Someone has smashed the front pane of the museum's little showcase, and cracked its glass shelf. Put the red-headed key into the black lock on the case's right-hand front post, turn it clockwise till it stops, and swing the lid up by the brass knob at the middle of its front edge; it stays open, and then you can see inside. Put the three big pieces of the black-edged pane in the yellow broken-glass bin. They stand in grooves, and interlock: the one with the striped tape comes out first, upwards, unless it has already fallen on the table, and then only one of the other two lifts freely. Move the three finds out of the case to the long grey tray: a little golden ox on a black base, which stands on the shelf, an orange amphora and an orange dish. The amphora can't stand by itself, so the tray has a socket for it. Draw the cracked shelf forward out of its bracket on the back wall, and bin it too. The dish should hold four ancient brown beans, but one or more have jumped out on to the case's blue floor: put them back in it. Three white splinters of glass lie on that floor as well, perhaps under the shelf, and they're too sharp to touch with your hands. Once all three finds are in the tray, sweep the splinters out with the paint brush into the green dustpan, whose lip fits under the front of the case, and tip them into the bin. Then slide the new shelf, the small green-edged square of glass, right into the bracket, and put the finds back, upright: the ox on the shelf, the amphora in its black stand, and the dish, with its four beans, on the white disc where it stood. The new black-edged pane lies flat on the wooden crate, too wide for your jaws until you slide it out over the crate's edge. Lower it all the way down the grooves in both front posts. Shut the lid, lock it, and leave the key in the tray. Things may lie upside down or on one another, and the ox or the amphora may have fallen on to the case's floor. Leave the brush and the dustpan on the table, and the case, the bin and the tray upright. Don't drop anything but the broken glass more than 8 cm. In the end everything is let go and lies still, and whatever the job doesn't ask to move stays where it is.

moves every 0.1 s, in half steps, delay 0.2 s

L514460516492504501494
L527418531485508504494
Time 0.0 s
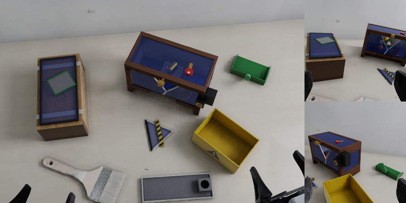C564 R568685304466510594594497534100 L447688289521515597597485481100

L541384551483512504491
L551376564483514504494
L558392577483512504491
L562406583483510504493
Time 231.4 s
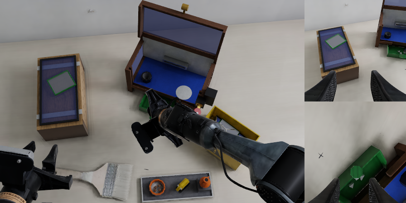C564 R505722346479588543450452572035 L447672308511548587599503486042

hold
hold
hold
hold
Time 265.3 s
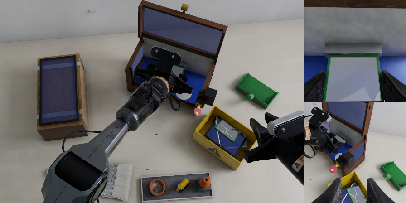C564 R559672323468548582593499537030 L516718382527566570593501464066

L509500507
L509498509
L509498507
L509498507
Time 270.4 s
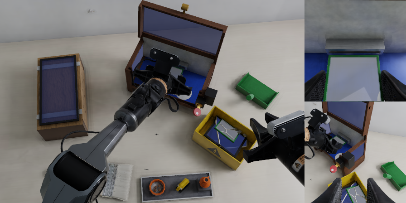C564 R559672323468548581593499537030 L515720381527566570593501463066

L502496504
L508496503
L510498501
L512500501
L512502501
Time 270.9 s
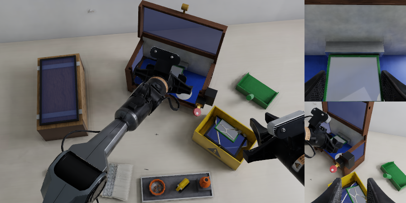C564 R559672323468548581593499537030 L516719382527566570593501463066

L512500503
L512502505
L512502505
L510502503
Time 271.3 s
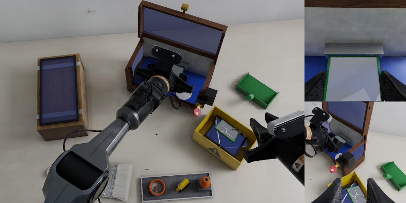C564 R559672323468548581593499537030 L516719382526566570593501464066

L508502499
L506502499
L506502499
L506502499
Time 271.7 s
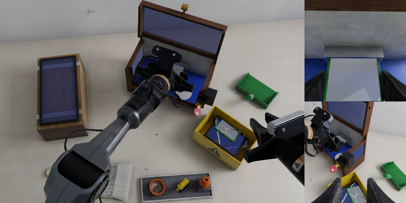C564 R559672323468548581593499537030 L517719383527566570593501464066

L506502499
L504502498
hold
hold
L498500504
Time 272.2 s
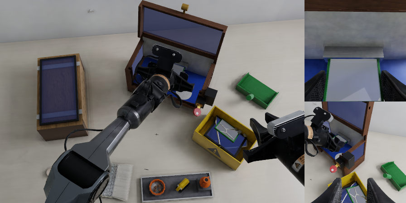C564 R559672323468548581593499537030 L517719383527566570593501464066

L497500510
L497500512
L499498510
L497500508
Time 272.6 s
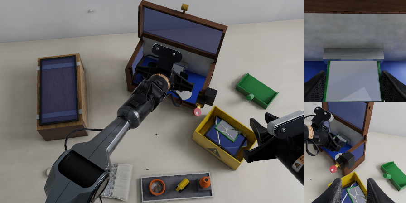C564 R559672323468548581593499537030 L517719384528565571593501463066

L497500506
L499500506
L502500504
L500500504
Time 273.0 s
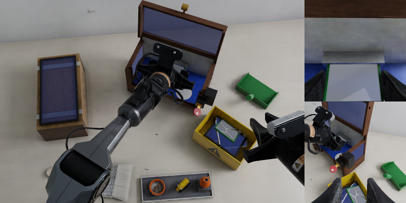C564 R559672323468548581593499537030 L517719385527566570593501463066

L500500504
L500500504
L500500504
L500500504
L500500504
L502500504
L500500504502500500514
L500500504502500500512
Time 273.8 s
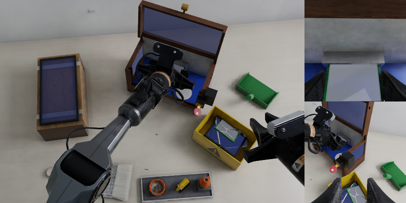C564 R559672323468548581593499537030 L517719385527566570593501463066

L500498504502500500507
L498494502
L498492502
L498494500
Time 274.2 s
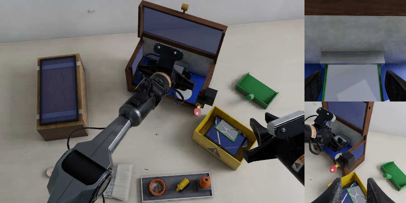C564 R559672323468548581593499537030 L518720385528566570593500463077

L496496500
L498496500
hold
hold
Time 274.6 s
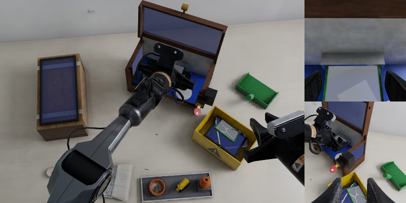C564 R559672323468548581593499537030 L518719386528566570593501463077

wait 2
L491486473
L483472448
L487476450
L502472446500504496500
L513472433498508496500
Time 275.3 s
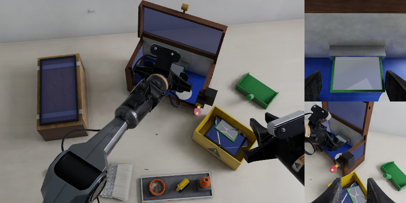C564 R559672323468548581593499537030 L514716381526566570593502464077

L518474425496510496500
L524470422494512495494
L529470421495514493494
L529472417493516493494
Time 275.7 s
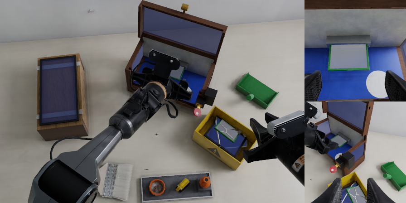C564 R559672323468548581593499537030 L515710372529566569592501461076

L525484438494512495500
L523488436494512495492
L520488428494514495494
L521486416492516495500
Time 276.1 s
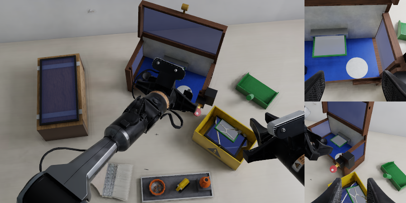C564 R559672323468548581593499537030 L519704360535567565589497455068

L519488432494514495500
L520490430494514495494
L516494423494514495494
L518494411492516495500
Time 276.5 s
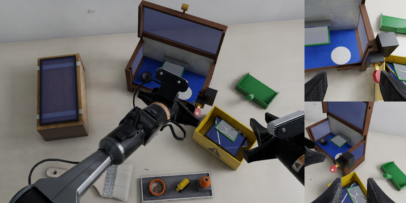C564 R559672323468548581593499537030 L521700349541568561585494448063

L515496431494512495500
L514500429494512495494
L510506423495512493494
L510508411495516493493
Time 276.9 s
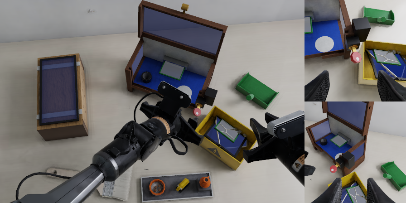C564 R559672323468548581593499537030 L523697336547569555581491442057

L509508431496512496500
L505514432496510496489
L502522426496510496491
L499530415494512495495
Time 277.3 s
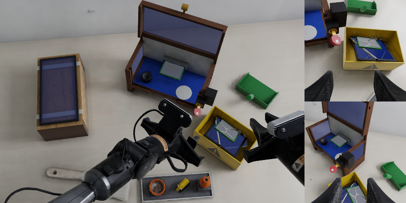C564 R559672323468548581593499537030 L524697324553569550576487436047

L501526434496510498500
L494536441496506500494
L486548442498504502494
L481560438498502504492
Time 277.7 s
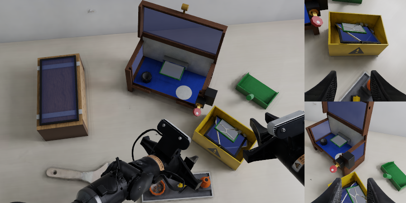C564 R559672323468548581593499537030 L524700312557569545572485432040

L483552450500502504494
L476554463501498506488
L465562470503494510490
L459568471502494514494
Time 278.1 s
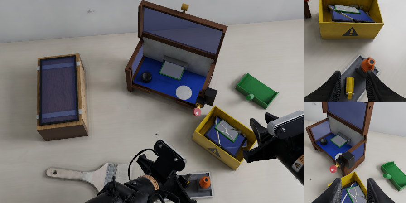C564 R559672323468548581593499537030 L522708303557570543571486431029

L462562476502494514500
L464552482502494514494
L465548486502492516494
L465546488500492516495
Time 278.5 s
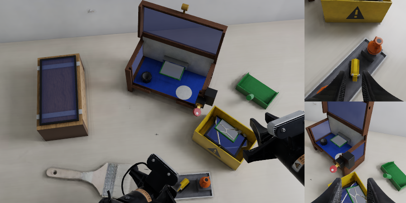C564 R559672323468548581593499537030 L516716298552572545572491432020

L469544491500494514500
L471540493499496512500
L475536493499496512500
L477534491499496512500
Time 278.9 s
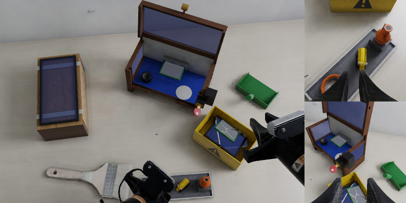C564 R559672323468548581593499537030 L512720297547574548575496433014

L477532491499496512500
L477534491499496510500
L477534491499498510500
L481528492497498508500
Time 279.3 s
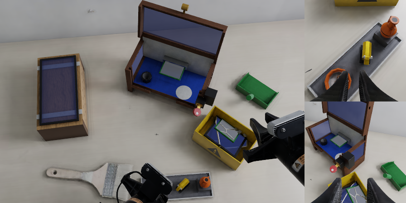C564 R559672323468548581593499537030 L510722296544575549575499434014

L487524495497498506500
L488520495497498506500
L488520495497498506500
L488520495497498506500
